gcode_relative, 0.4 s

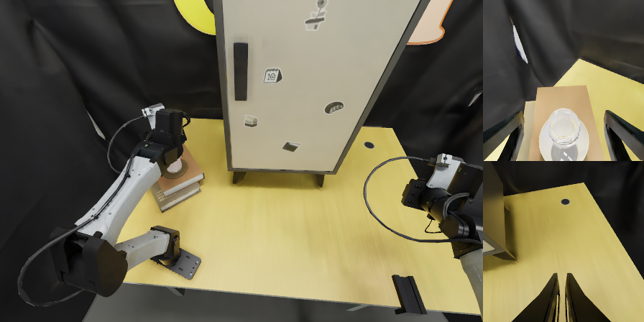R 367 -277 290, 82 8 -57, 10 -100 0, 9. L 273 465 276, 54 74 -41, 81 -59 1, 78. Camera -111 1 781, 58 26 -77, 41 -91 0

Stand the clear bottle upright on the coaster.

T1 G91 G1 X0.0 Y0.0 Z0.0 A0.0 B0.0 C0.0 S9.6
T2 G91 G1 X-23.7 Y-30.8 Z19.3 A-0.1 B0.0 C0.2 S78.9
